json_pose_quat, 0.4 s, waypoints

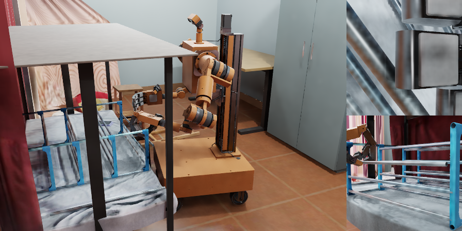R 321 -323 216, -5 99 12, -59 -12 80, 114, tips -130 -31 146, -226 -161 109, -204 -194 105, -175 -219 94. L 450 262 157, 17 4 -99, 90 40 17, 0, tips -139 69 118, -121 91 110, -67 84 91, -45 108 82. Base. Camera 585 2128 964, -17 -92 -34, -98 18 0
{"right": {"position": [0.321, -0.323, 0.216], "rotation": [0.217, -0.224, 0.626, 0.715], "gripper": 0.114, "thumb": [-0.130, -0.031, 0.146], "index": [-0.226, -0.161, 0.109], "middle": [-0.204, -0.194, 0.105], "ring": [-0.175, -0.219, 0.094]}, "left": {"position": [0.450, 0.262, 0.157], "rotation": [0.061, 0.542, 0.836, 0.061], "gripper": 0.000, "thumb": [-0.139, 0.069, 0.118], "index": [-0.121, 0.091, 0.110], "middle": [-0.067, 0.084, 0.091], "ring": [-0.045, 0.108, 0.082]}, "base": [0.000, 0.000, 0.000]}

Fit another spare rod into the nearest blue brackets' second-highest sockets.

{"right": {"thumb": [-0.131, -0.031, 0.146], "index": [-0.225, -0.161, 0.110], "middle": [-0.203, -0.194, 0.105], "ring": [-0.174, -0.219, 0.094]}, "left": {"position": [0.452, 0.260, 0.157], "rotation": [0.061, 0.545, 0.834, 0.062], "thumb": [-0.140, 0.069, 0.118], "index": [-0.121, 0.092, 0.111], "middle": [-0.067, 0.084, 0.090]}}
